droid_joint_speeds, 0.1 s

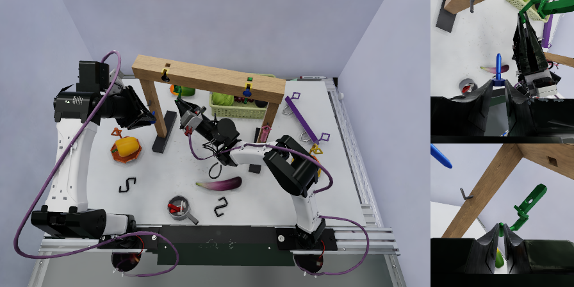R joints 49 118 69 71 -8 -38, 386 137 270, 49 78 38, 49 -61 62, 9. L joints -3 78 99 -74 23 -34, 280 209 319, 54 -42 -73, 21 -77 60, 21. Camera -172 21 944, 51 -1 -86, 0 -100 1

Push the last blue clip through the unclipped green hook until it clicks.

[0.00, 0.00, -0.02, -0.02, 0.02, 0.00, 1.00, 0.06, 0.08, 0.22, 0.02, 0.24, 0.05, 1.00]
